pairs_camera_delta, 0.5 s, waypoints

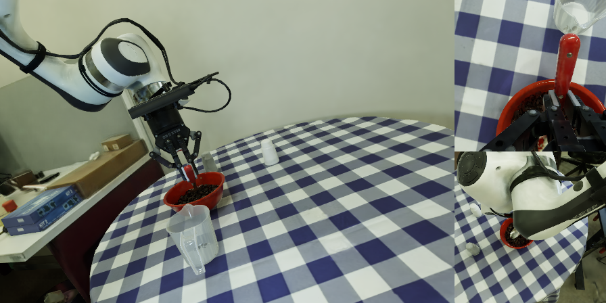R -83 55 637, 43 90 -7, -89 41 -18, 14. Camera 326, -31 -90 -31

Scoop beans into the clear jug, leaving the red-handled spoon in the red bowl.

position x=-7 y=-1 z=-32 rotation rx=+15.3 ry=-5.7 rz=+5.4 grip=-14
